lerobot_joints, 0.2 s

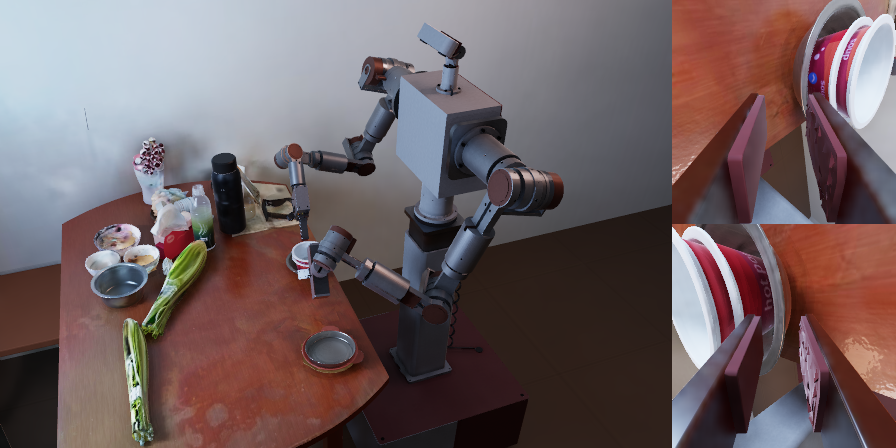R joints 106 -71 -92 -96 64 96 24, 369 -211 69, 11 70 -70, -11 -69 -71, 18. L joints -105 -100 123 -100 -40 95 -36, 414 29 92, -12 -69 -71, -13 -70 70, 18. Camera 870 1474 1318, -28 -78 -56, -94 34 0
{"right_j1.pos": 106.4, "right_j2.pos": -71.1, "right_j3.pos": -91.6, "right_j4.pos": -95.7, "right_j5.pos": 64.1, "right_j6.pos": 96.3, "right_j7.pos": 23.9, "right_grip.pos": 21, "left_j1.pos": -105.1, "left_j2.pos": -100.0, "left_j3.pos": 123.1, "left_j4.pos": -100.3, "left_j5.pos": -40.0, "left_j6.pos": 95.0, "left_j7.pos": -36.0, "left_grip.pos": 22}

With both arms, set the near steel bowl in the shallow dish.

{"right_j1.pos": 106.4, "right_j2.pos": -71.1, "right_j3.pos": -91.6, "right_j4.pos": -95.7, "right_j5.pos": 64.1, "right_j6.pos": 96.3, "right_j7.pos": 23.9, "right_grip.pos": 21, "left_j1.pos": -104.9, "left_j2.pos": -100.3, "left_j3.pos": 128.7, "left_j4.pos": -97.3, "left_j5.pos": -38.8, "left_j6.pos": 89.1, "left_j7.pos": -38.2, "left_grip.pos": 22}
